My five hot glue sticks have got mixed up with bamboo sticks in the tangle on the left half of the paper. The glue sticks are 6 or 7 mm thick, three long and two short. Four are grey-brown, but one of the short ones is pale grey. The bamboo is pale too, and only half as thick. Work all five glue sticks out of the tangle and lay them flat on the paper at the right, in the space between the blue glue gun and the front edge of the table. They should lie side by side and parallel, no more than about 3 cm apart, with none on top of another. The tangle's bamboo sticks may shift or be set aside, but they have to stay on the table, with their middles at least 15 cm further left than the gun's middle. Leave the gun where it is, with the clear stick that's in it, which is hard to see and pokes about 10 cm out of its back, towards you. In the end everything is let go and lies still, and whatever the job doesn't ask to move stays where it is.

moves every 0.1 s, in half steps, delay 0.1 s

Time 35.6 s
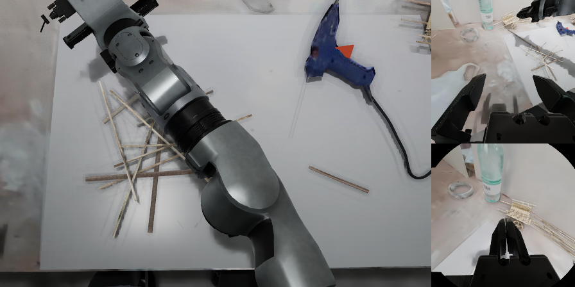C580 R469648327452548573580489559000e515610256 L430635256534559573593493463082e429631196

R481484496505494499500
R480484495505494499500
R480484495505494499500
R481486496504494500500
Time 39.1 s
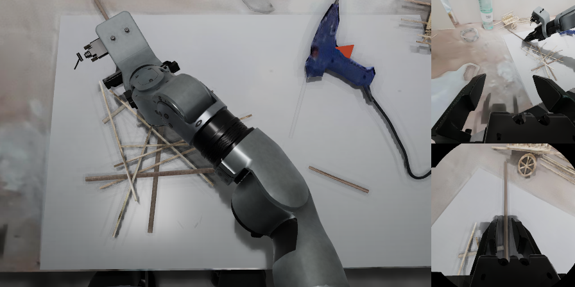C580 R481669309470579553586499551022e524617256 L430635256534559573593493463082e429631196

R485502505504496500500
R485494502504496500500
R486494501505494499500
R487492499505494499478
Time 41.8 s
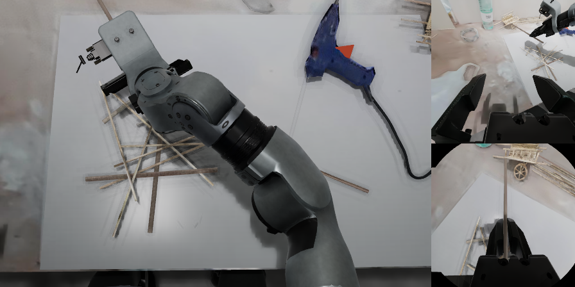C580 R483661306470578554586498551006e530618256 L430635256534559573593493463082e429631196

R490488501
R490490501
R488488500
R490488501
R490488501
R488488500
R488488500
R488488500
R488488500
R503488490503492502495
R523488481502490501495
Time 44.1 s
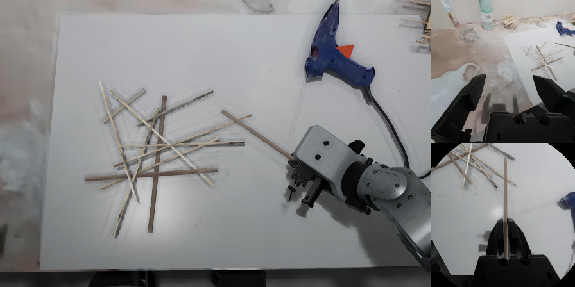C580 R544663269450581531555502584005e578601218 L430635256534559573593493463082e429631196

R601494456511470502495
R604504455507474500495
R583516463505480496495e501538479
R563528473502488497495e499550486
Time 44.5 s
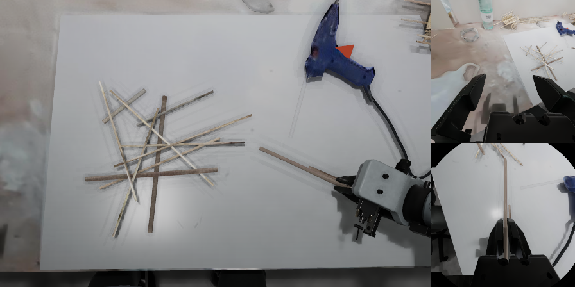C580 R559663261442577525540500592005e579598213 L430635256534559573593493463082e429631196

R538532483499494495495
R528530491500498493495
R517526487497500493495
R514522488496502495495
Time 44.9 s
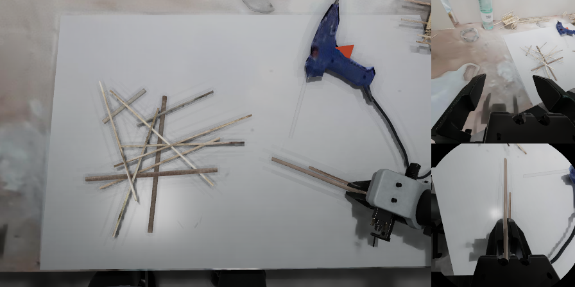C580 R564668259441577524535498594005e578605212 L430635256534559573593493463082e429631196

R512512491
R510508492
R511506490
R511504490
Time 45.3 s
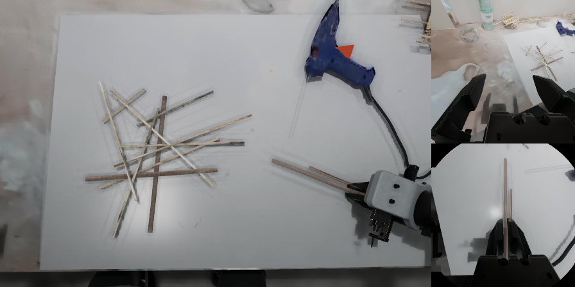C580 R564669259441577524535498594006e578606212 L430635256534559573593493463082e429631196

R511506490
R511504490
R511504490
R511504490
R511504490
R511504490
R509504493
R508502495
R508502495
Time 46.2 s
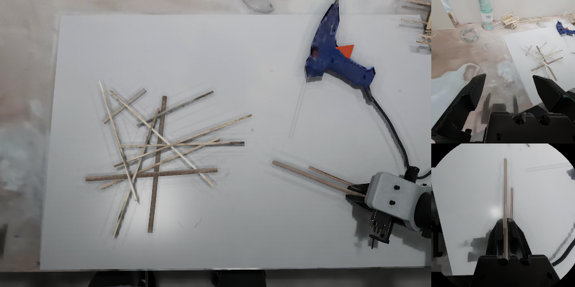C580 R565669259442578524536498593006e578606212 L430635256534559573593493463082e429631196

R506502494
R508502495
R508502495
R508502495
R508502495
R507502497
R505502496
R505502496
R505502496
R505502496
R502502492
R502504489
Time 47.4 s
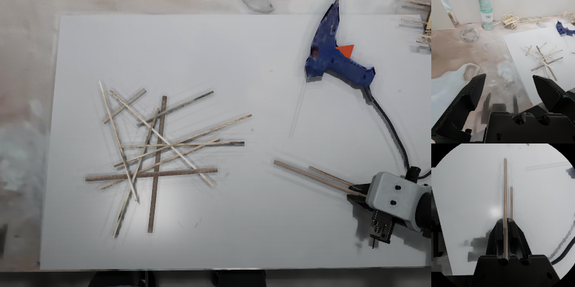C580 R565669258442578524536498593006e578606212 L430635256534559573593493463082e429631196

R498506487
R497506486
R498508487
R500506493
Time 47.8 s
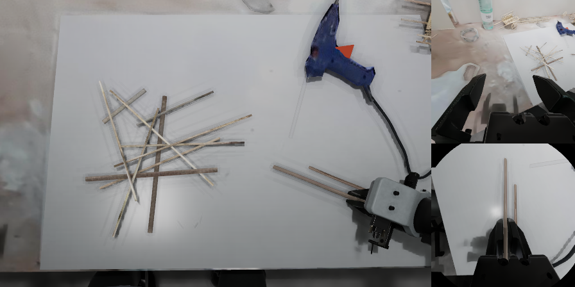C580 R565670256442578523536499593006e578606211 L430635256534559573593493463082e429631196

R500504496
R500504496
R499502497
R500502496
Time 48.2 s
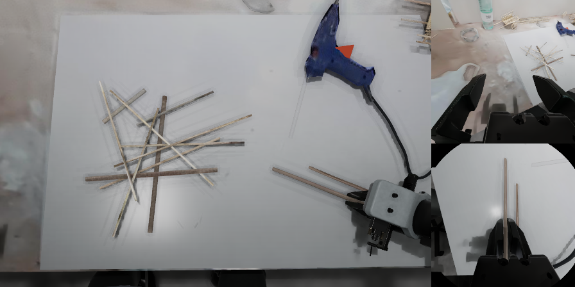C580 R565671256442578523536498593006e578606211 L430635256534559573593493463082e429631196

R500502496
R502502497
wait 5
R501502498498500499514
R501502498498500499508
R501502498500500500505
hold
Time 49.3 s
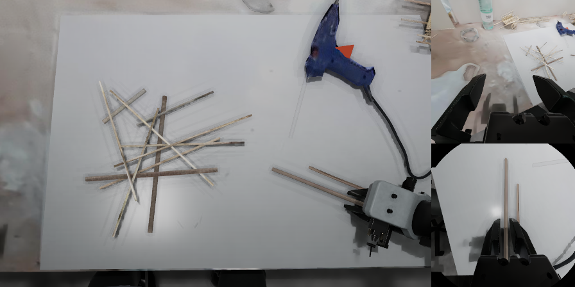C580 R565671256442578523536499593014e578606211 L430635256534559573593493463082e429631196

hold
hold
R501488498
R501474498
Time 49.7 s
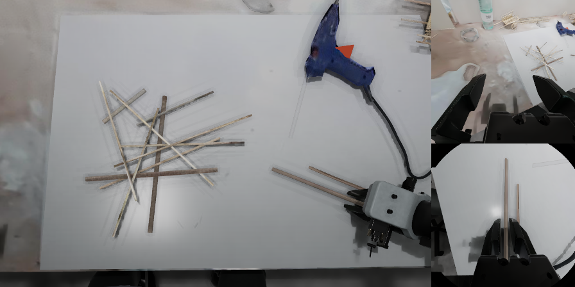C580 R565671255442578523535499594014e578605211 L430635256534559573593493463082e429631196

R486452508501496498500
R469434521505492496500
R432444536510480487500
R400462550513472482500
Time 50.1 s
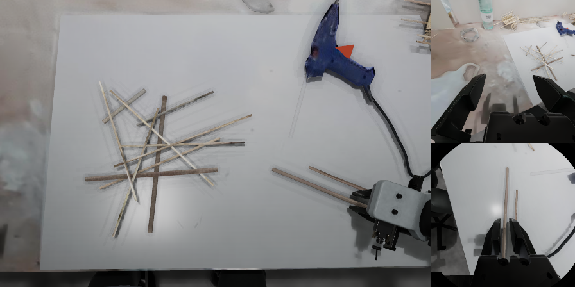C580 R563663256445581521532497595014e579598212 L430635256534559573593493463082e429631196

R374482558516462477500
R374494555513460471500
R372504549512458465500
R381508547511458462500
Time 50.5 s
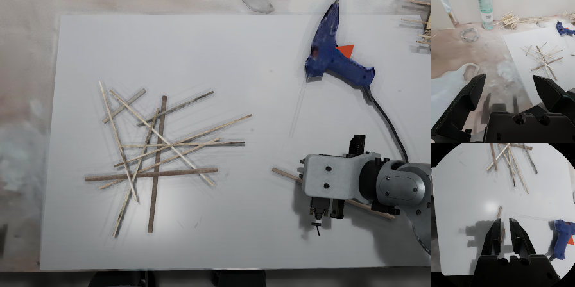C580 R540658268449584518508484598014e577600219 L430635256534559573593493463082e429631196

R386510546512460461505
R390510548513462459505
R390510551513462459505
R390508555515462460500
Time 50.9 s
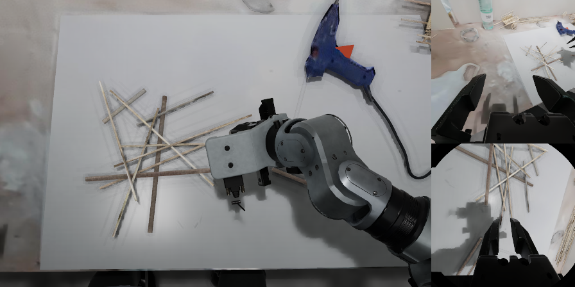C580 R516658277462591514477476594018e567611240 L430635256534559573593493463082e429631196

R390508560516462461500
R389504564518460462500
R399506563518464466500
R411506559515468472500
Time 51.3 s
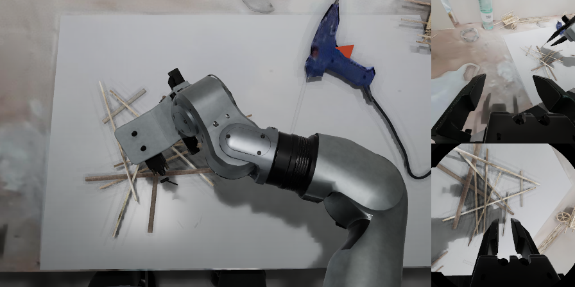C580 R493658287478596515449476582019e544611257 L430635256534559573593493463082e429631196

R444508546511480481500
R469504533509488489500
R489498522508496495500
R490492513505496499500
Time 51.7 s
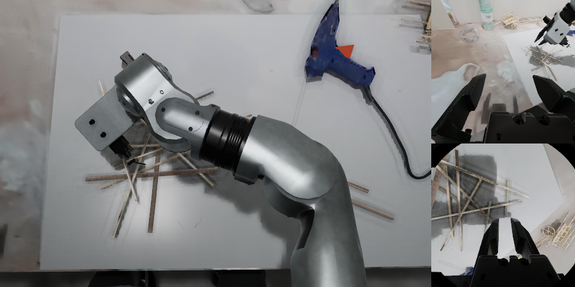C580 R484661293487598516438479575019e529609259 L430635256534559573593493463082e429631196

R492488509505496499500
R491486507504496500500
R490486505506496501500
R490486505506496501500
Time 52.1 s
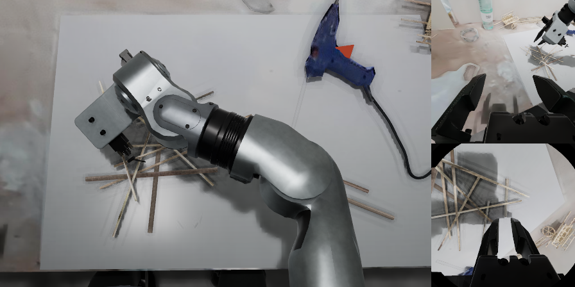C580 R485662294488598516437480575019e528609259 L430635256534559573593493463082e429631196

R490486505506496501500
R490486505
R490486505
R491486507
R491486507
R491486507
R491486507
R491486507
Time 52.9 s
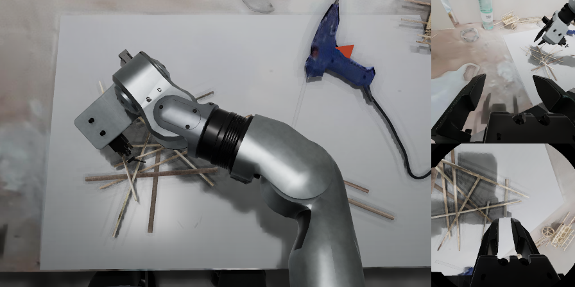C580 R484661294487598517437479575019e528609259 L430635256534559573593493463082e429631196

R492490505
R495494501
R496496500
R496496500
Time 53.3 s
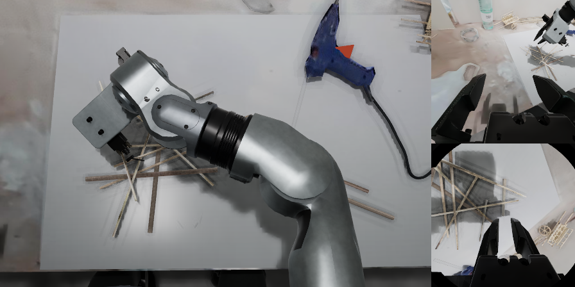C580 R484660294487597518436478574019e528608260 L430635256534559573593493463082e429631196

R497496501
R497496501
R497498501
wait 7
R501504503500502500500
R501512503497504501500
R501528505497506501500
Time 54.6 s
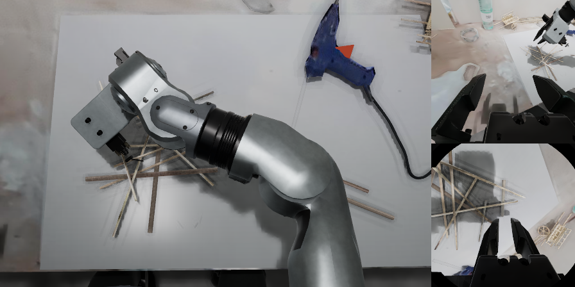C580 R483660294487597519436477574019e528608259 L430635256534559573593493463082e429631196

R503544507495508501500
R501548505496506500500
R503548507
R504536505
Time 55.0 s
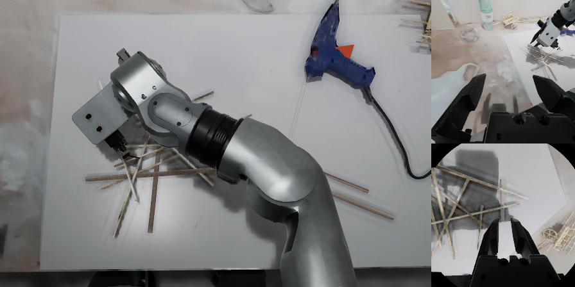C580 R483666296486597518439478576019e525611258 L430635256534559573593493463082e429631196

R505526503
R506514501
R504510498
R505508496498500499480
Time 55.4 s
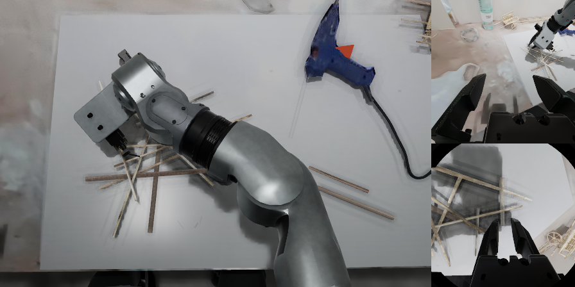C580 R483670297487597518440478577019e523612257 L430635256534559573593493463082e429631196

R505508496498500499480
R505506496498500499492
R505508496
R505508496
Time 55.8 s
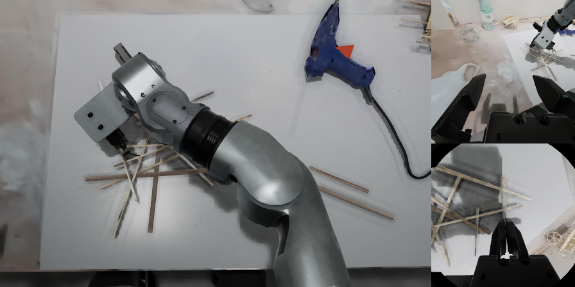C580 R483669297486597518440478577000e523612258 L430635256534559573593493463082e429631196

R503508495
R514504499501504494500
R526498507504508489500
R550490514509522482500
R568484520511534478500
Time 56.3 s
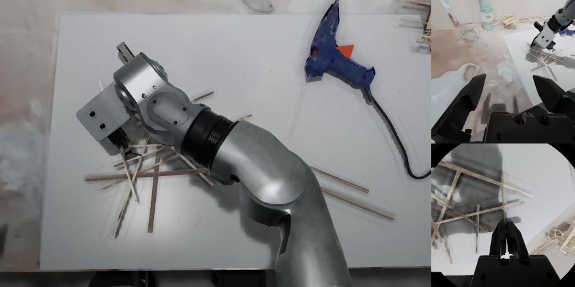C580 R485669297490597520442478578000e524612258 L430635256534559573593493463082e429631196

R572470513508544486500
R564460501502546497500
R544458493497538505500
R520464486495526509500
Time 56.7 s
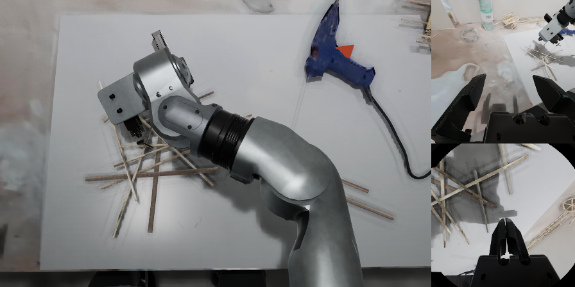C580 R497664300502597525461478589000e529610259 L430635256534559573593493463082e429631196

R505480487496512507500
R502492492498506503500
R500498496
hold
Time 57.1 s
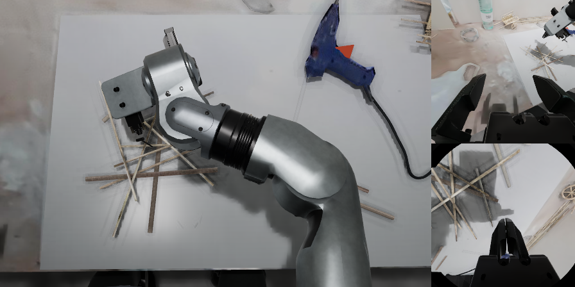C580 R498660299501597524469478592000e532609260 L430635256534559573593493463082e429631196

hold
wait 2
R491502495497492501514
R483504494495486501506
R460506490492468502508
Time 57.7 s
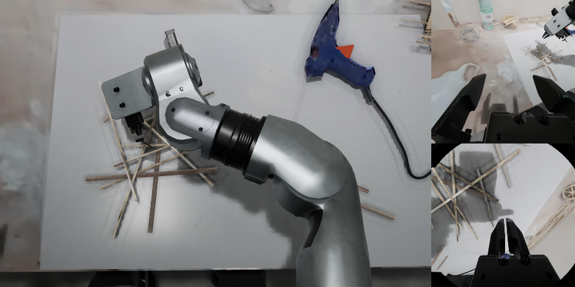C580 R498660298500597523468479592005e531609260 L430635256534559573593493463082e429631196

R444506488491454504500
R436512487490448505512
R439518489490448505509
R453532493491462504505
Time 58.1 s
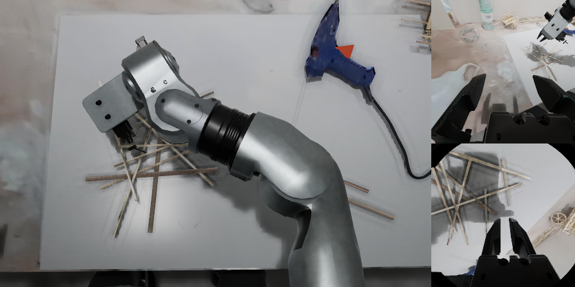C580 R488661296493598517446482582015e527608259 L430635256534559573593493463082e429631196

R472542500495476501500
R488546504498490499500
R497546505
R504536505
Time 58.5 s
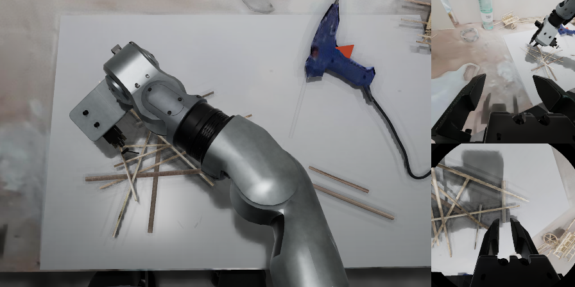C580 R482667296489599513435483574017e520610258 L430635256534559573593493463082e429631196

R507526504
R508514502
R507510500
R505508499
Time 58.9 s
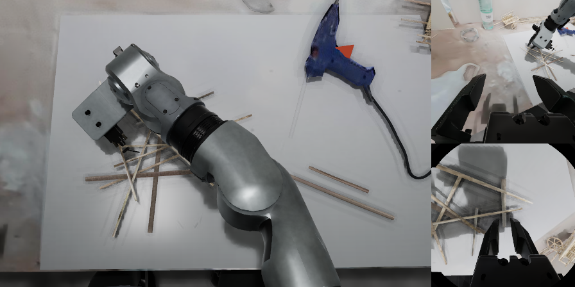C580 R482670297489599513436483575017e517611256 L430635256534559573593493463082e429631196

R504506498
R504506498
R505506499
R505506499
R505506499
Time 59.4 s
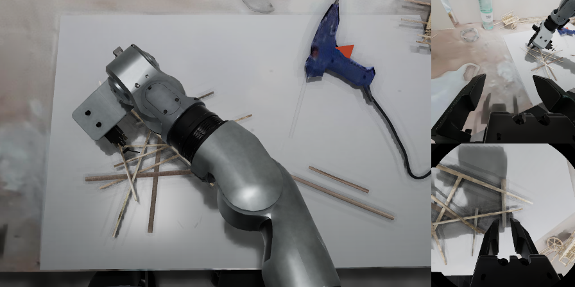C580 R482670297489599513436483575017e517611256 L430635256534559573593493463082e429631196

R505506499
R505506499
R505506499
R505506499
R504504500
R503504499
R503504499
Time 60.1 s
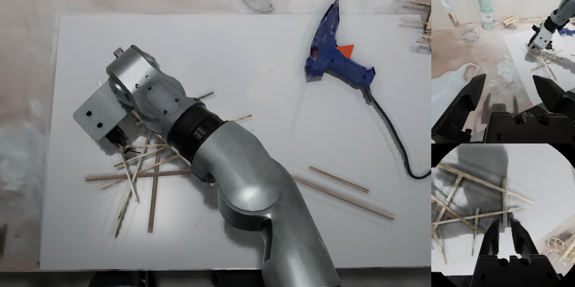C580 R482671297489599513435483574018e517611256 L430635256534559573593493463082e429631196

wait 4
R503504499
R500504500
R500506500
R500508500
R500506500499500502482
R500506500499500502482
